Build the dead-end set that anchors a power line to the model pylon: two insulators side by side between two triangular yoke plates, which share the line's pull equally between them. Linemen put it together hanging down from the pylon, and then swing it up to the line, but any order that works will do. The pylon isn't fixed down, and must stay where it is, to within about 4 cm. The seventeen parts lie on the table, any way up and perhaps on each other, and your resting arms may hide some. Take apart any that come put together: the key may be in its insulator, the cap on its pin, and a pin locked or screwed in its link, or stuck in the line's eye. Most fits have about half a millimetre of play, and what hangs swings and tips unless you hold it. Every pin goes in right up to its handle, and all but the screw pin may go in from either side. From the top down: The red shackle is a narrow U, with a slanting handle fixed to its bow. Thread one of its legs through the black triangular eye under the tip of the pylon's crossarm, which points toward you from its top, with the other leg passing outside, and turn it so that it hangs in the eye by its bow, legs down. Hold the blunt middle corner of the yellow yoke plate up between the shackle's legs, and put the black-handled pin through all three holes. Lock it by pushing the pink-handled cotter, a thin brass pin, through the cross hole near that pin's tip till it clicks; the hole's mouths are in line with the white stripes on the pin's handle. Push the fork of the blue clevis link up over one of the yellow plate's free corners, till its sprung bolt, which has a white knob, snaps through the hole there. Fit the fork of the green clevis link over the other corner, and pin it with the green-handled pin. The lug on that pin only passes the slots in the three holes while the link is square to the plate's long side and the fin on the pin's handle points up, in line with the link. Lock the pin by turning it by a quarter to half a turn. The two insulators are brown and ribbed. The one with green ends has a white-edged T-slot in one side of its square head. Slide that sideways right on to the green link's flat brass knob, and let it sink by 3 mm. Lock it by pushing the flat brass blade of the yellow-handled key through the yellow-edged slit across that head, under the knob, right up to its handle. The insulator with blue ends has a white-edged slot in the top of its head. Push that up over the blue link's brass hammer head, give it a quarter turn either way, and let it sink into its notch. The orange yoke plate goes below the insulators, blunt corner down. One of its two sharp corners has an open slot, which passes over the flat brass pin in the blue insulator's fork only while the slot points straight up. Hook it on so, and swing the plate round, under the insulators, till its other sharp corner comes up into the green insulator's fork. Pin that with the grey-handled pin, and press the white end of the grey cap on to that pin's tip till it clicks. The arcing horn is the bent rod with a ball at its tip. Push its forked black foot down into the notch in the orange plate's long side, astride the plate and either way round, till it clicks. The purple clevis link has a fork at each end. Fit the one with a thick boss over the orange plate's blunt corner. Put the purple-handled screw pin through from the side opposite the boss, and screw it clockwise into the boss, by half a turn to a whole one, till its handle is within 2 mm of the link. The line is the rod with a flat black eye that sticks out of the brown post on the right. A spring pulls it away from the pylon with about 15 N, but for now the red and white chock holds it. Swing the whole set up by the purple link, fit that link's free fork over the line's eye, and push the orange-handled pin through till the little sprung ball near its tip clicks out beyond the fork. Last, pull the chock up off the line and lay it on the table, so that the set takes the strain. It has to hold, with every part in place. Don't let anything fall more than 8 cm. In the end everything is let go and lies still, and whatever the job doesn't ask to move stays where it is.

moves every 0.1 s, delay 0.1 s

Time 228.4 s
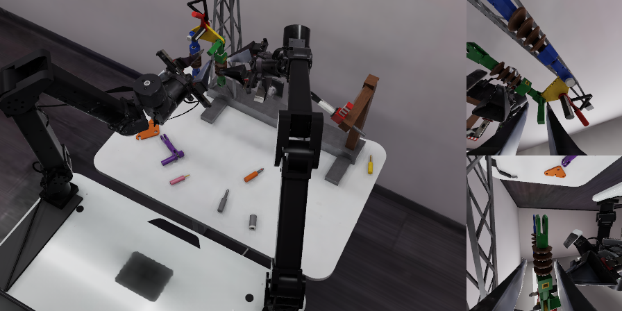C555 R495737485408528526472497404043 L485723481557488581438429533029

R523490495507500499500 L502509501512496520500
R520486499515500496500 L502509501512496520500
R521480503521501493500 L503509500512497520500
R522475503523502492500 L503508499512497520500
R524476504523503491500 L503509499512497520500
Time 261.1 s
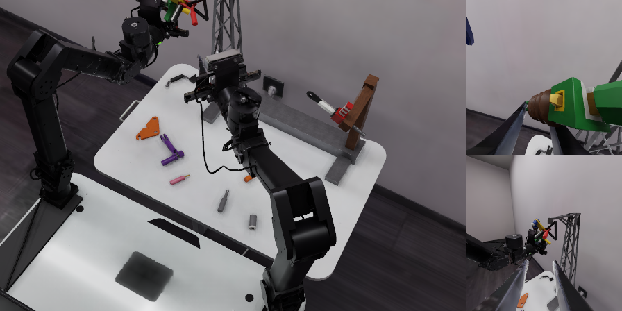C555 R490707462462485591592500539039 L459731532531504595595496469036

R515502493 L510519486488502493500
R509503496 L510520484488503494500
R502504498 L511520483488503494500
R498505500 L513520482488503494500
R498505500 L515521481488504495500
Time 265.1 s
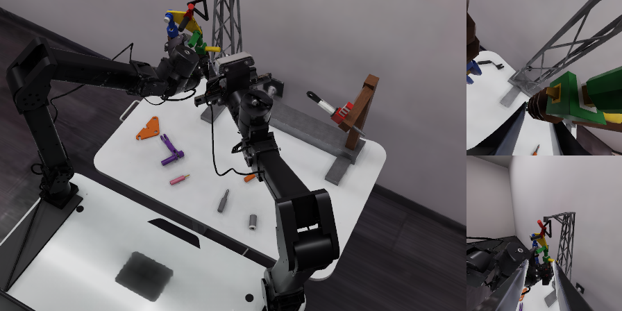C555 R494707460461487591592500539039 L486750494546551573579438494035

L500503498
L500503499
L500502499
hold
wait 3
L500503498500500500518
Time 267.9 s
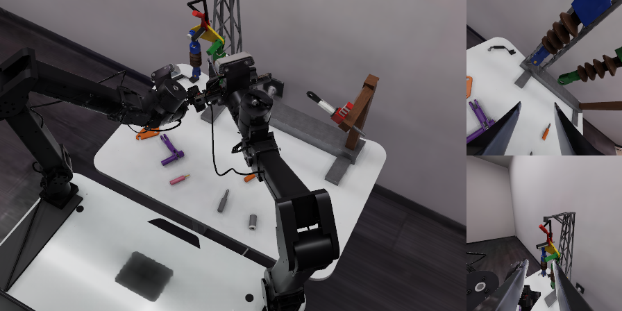C555 R494707460461487591592500539039 L478759476545554571580440494052

L496496494
L496496493
L496496494
L495496494
L496497494
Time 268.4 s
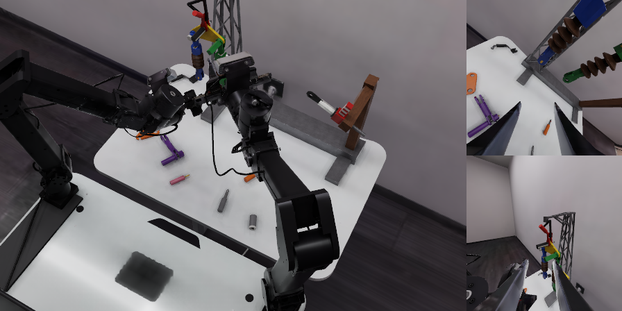C555 R494707460461487591592500539039 L476759472545553571580440494052

L496497494
L498497498
L499496500
L500496501
L500496501
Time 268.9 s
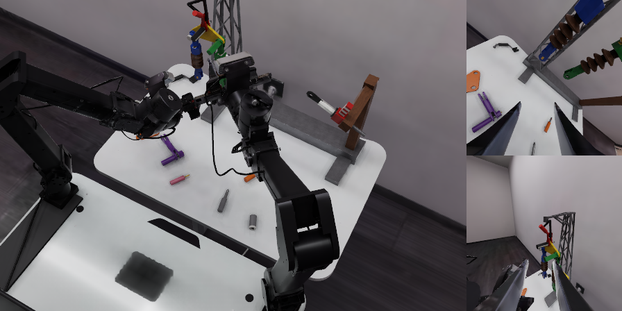C555 R494707460461487591592500539039 L475759471545553571580440494052

L500496501
L500496501
L500496501
L500497501
L501498500
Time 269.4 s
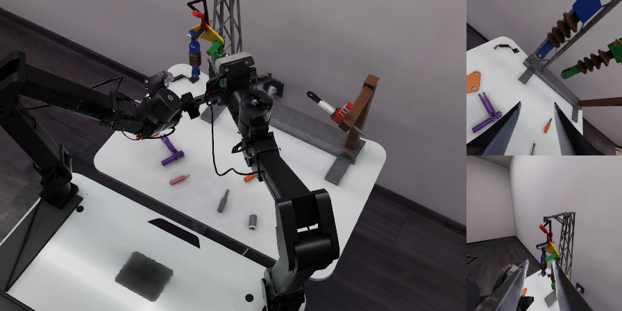C555 R494707460461487591592500539039 L474759471545553572580440494052

hold
hold
hold
hold
hold
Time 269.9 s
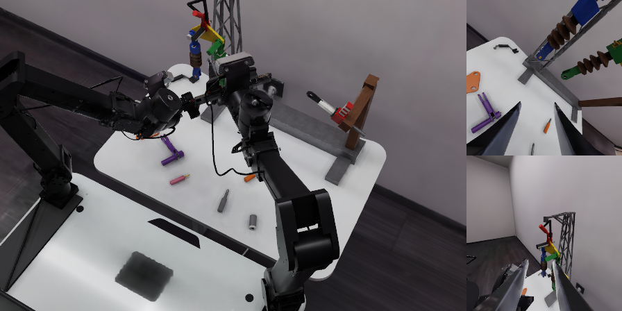C555 R494707460461487591592500539039 L474758471545552572580440494052

hold
hold
hold
hold
hold
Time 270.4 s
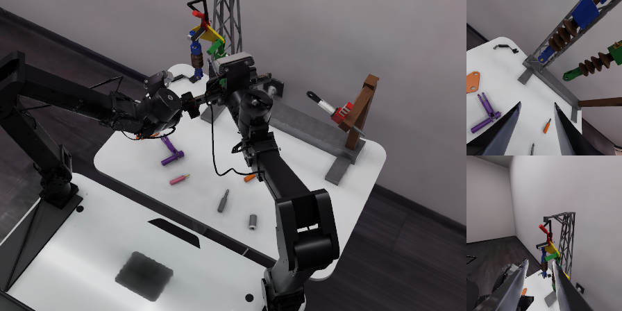C555 R494707460461487591592500539039 L475758471545552572580440494052

hold
hold
hold
hold
hold
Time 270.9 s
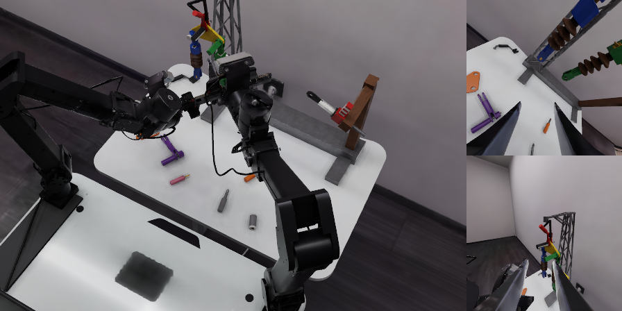C555 R494707460461487591592500539039 L475758471545552572580440494052

hold
hold
hold
hold
hold
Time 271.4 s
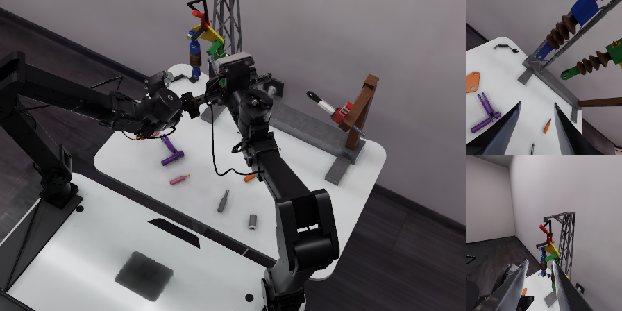C555 R494707460461487591592500539039 L475758471545552572580440494052

hold
hold
hold
hold
hold
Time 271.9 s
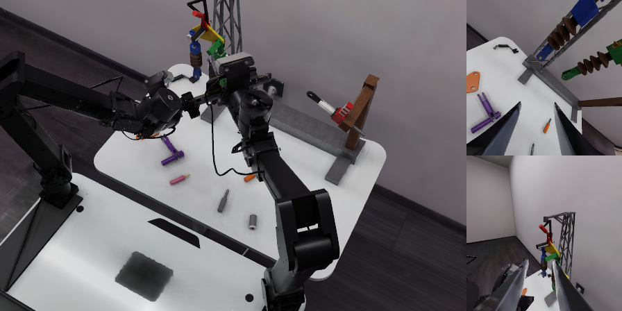C555 R494707460461487591592500539039 L475758471545552572580440494052

hold
hold
hold
hold
hold
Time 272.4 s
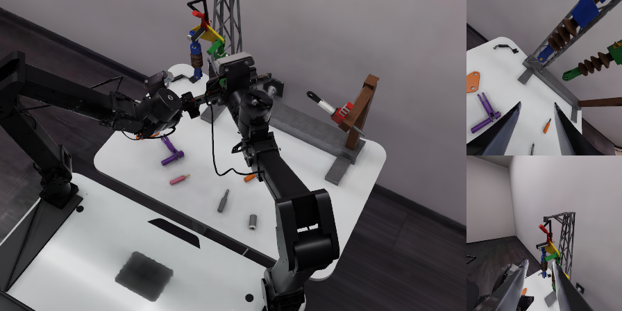C555 R494707460461487591592500539039 L475758471545552572580440494052

hold
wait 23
R504498508495504504500 L499509495500506506500
R507495516489507509500 L498518490500512512500
R509496520485509513500 L497525486500516516500
R507500520482508513500 L496526484500518517500
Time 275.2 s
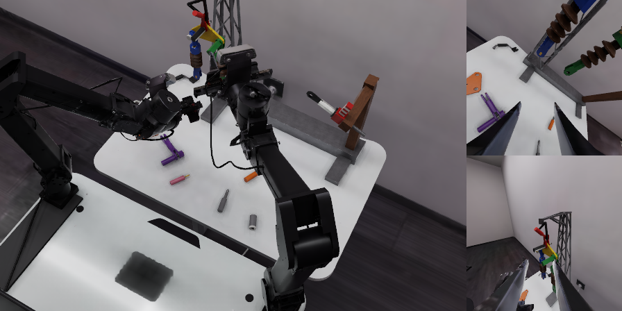C555 R496704463467490594594508534039 L474761469546555569583446487053

R504503517481507513500 L495526483501518517500
R501503515480506512500 L494527483501519517500
R497505512479505512500 L493526482500519517500
R495507510479504511500 L493526482500519517500
R492509508479503511489 L492526481500520516475
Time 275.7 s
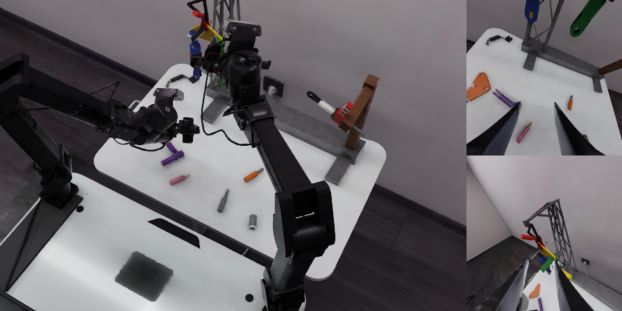C555 R496703470476512596593533519039 L472772462548566557587467464053

R491509506478502511489 L490526480500520515475
R489510504478502511492 L490525480500521515485
R488510502478502511500 L489524480500521514500
R487511501479502512500 L488524479499521514500
R488511500479502512500 L487524479499521514500
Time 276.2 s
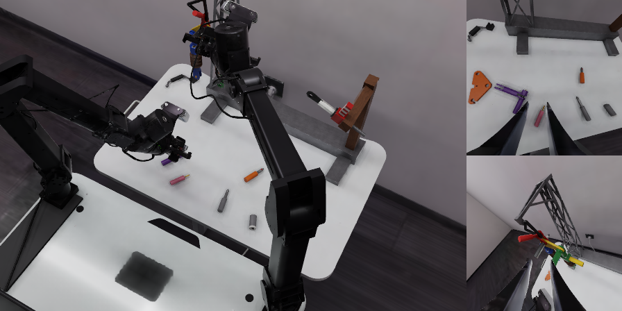C555 R491704472476537590586551502028 L467783454548577543578486439029

R488511501480504513500 L487523479499522513500
R489511501482505512500 L486522479499521512500
R492510500487503509500 L490515484499515508500
R495508501490503508500 L491512487499512506500
R496505502491504507500 L491512488499511506500
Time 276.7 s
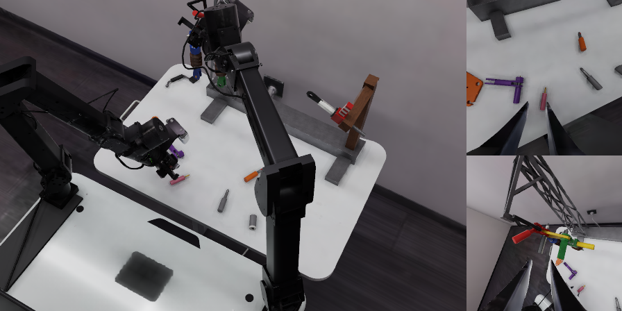C555 R486706473474553581576563483028 L462790447545584531561496421029

R497505503492505507500 L491512487498511506500
R498507502493504505500 L493510489498510505500
R498506501494503504500 L493509491498508504500
R498505503494504505500 L494506493499505503500
R497505505493505506500 L496504495499503502500
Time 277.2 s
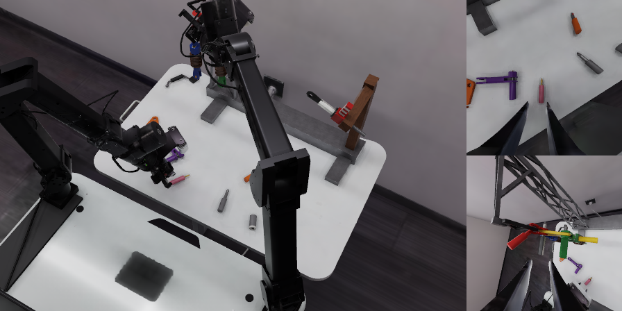C555 R484707475474558577569567472028 L460794443543587525551499414029

R497506506493506507500 L497503497
R498507505493506507500 L497503498
R499506502495504505500 L497503498
R500504500497502502500 L497503497
R500502499 L497503498
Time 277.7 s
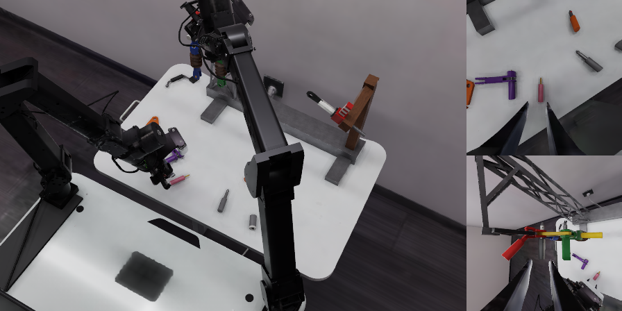C555 R483708477475562574560570462028 L460794443543587524549499413029

L498502499
R500502500
R500503500
R500502500
hold
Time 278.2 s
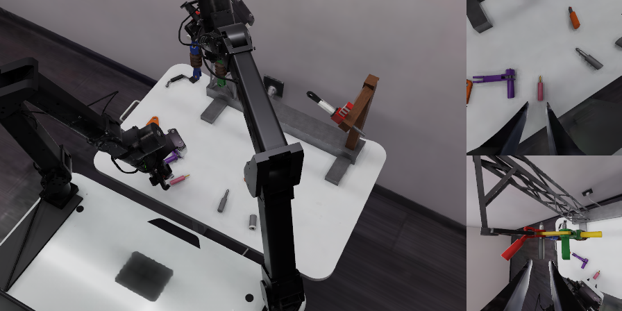C555 R483709477475562574560570461028 L459794442543587523549499413029

hold
R497506506 L502512501
R494510511 L504521501
R494508511 L505516501
R495503509 L508511503501499497500
R497499508 L508511503
R497500508 L506513503
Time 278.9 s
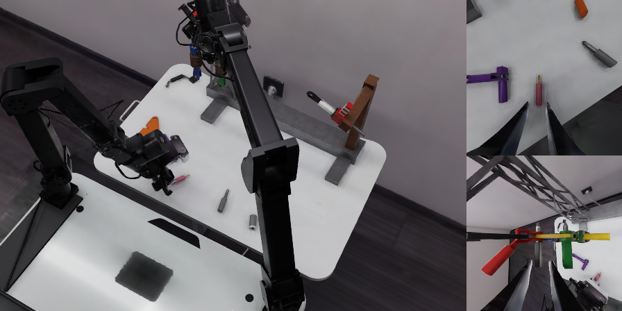C555 R481713480475564573560569460028 L460802442541588523549500413029

R498502507 L506509503
R499500505 L505506503
R499499506 L504504502
R498500507 L503503502
R498502508 L503503501
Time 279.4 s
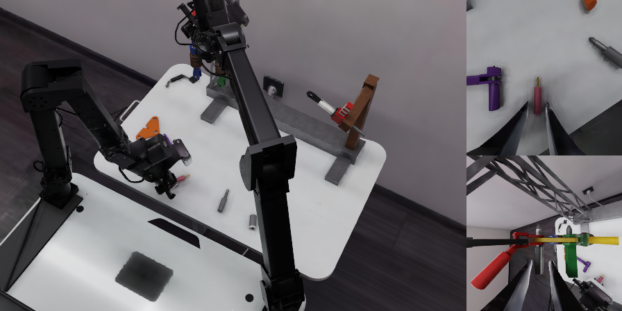C555 R480715483475564573560569460028 L461807443542588523549499413029

R498502507 L503503501
R499500506 L503502501
R499498504 L502501501
R500497503
R500496502
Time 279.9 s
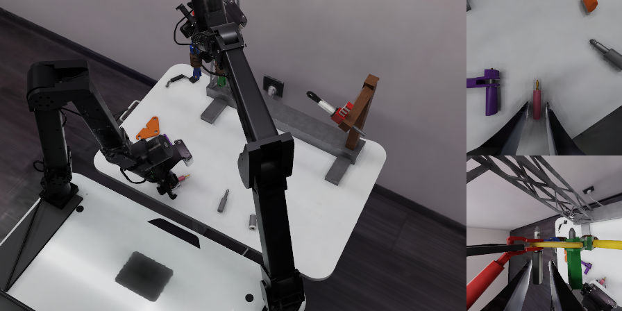C555 R480717484475564573560569460028 L462807444543587523549499413029

R500496502
R500497502502500500472 L499501500500500500471
R500497501502500500472 L499501500500500500471
R501498501501500500485 L498501500500500501484
R502499499500500499487 L498501500500500501489
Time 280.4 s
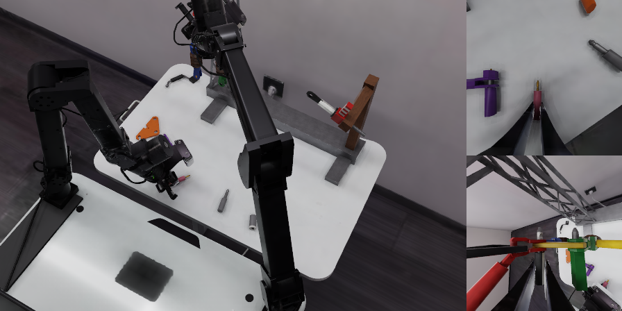C555 R479716485475562574560570461014 L462807443544587523549499413011

R502499499500501499487 L498501500500500501489
R501499499500500499487 L498501500500500501489
L498501500
L498501500
L498501500
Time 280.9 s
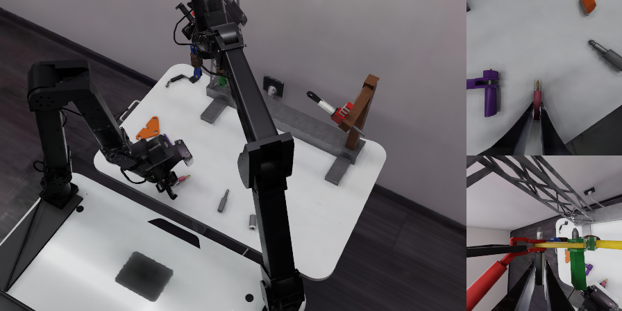C555 R480716485475563574560569461014 L462807443544587523549499413011

L498501500
L498501500
hold
hold
hold
hold
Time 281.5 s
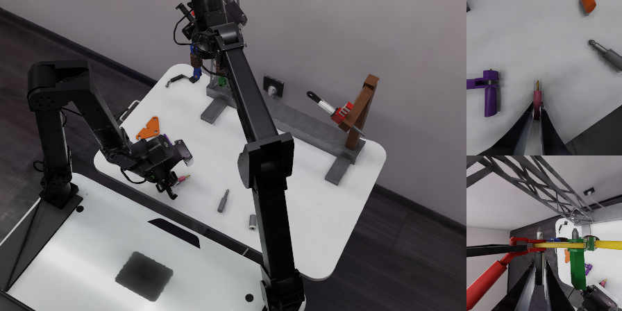C555 R480716485476563574560569461013 L462807443544587523549499413011

hold
hold
hold
hold
hold
hold
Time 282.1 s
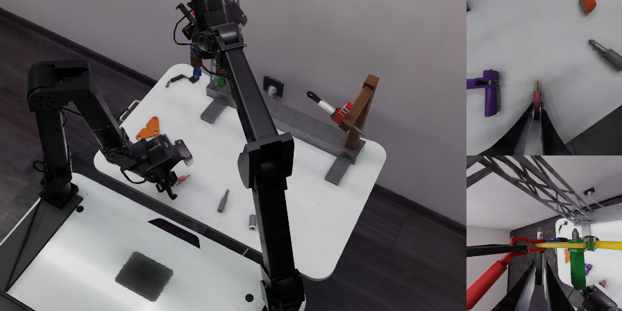C555 R480716485476563574560569461013 L462807443543587523549499413011

hold
hold
hold
hold
hold
hold
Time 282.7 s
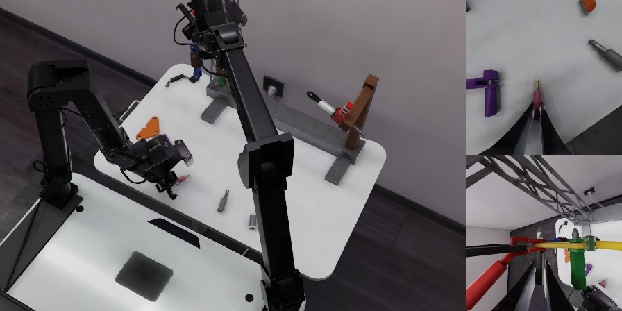C555 R480716485476563574560569461013 L462807443543587523549499413011

hold
hold
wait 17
R500499501502500503490 L497487499
R500499501503500506490 L494473497
R501499500504499508490 L497462496
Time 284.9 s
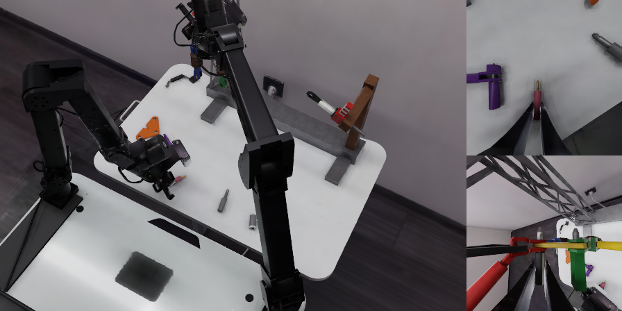C555 R479716485474561575559572463014 L457805443538590523549501413011

R501499500504499508490 L505457496500500494490
R501499500503499508490 L511464509504502492490
R501499500503499508490 L517470522508505490490
R502499500503499508490 L521469531513508488490
R502499500503500507490 L525465532515510485490
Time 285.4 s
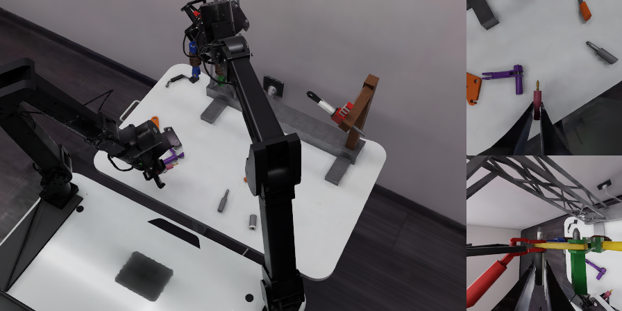C555 R479716485466553578551580468014 L455795447540588527547505412011

R502499500502500506490 L524467528513509486490
R502499500502500506490 L521466528514508487490
R502499500502500506490 L519463531516508488490
R502499500502500505490 L519463529515508488490
R503500500501500504490 L516462529516508488490
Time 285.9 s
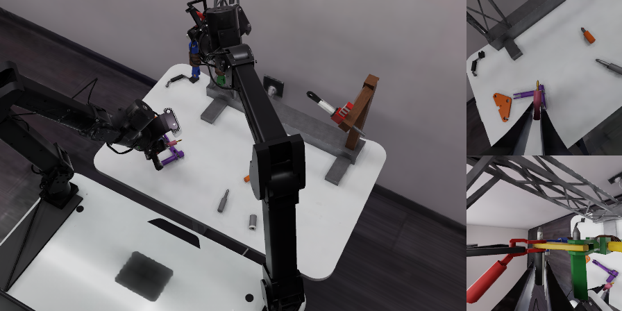C555 R479716486461546580544585472014 L457786460550578538539518410011

R503500499 L515458531518508488490
R503500499 L515459529517507489490
R503500499 L512458528518507490490
R503500499 L511454530520507490490
R502501499 L511455528519506490490
